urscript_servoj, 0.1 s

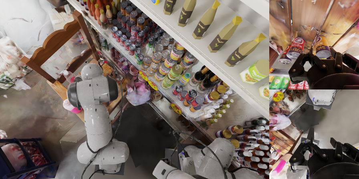R joints 60 -72 31 -158 32 92 -32, -69 -22 456, -2 9 -100, -98 -21 0, 72. L joints 6 39 12 -122 -100 159 125, 538 470 73, 43 -13 -89, 27 96 0, 72. Camera 72 133 1335, 30 2 -95, 8 -100 0
servoj([1.0443, -1.2640, 0.5410, -2.7531, 0.5562, 1.6140, -0.5580]) # right
rq_move(49) # right
servoj([0.1006, 0.6784, 0.2164, -2.1227, -1.7439, 2.7709, 2.1734]) # left
rq_move(48) # left

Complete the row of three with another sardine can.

rq_move(50) # right
servoj([0.1004, 0.7021, 0.2159, -2.0996, -1.7536, 2.7744, 2.1820]) # left
rq_move(49) # left
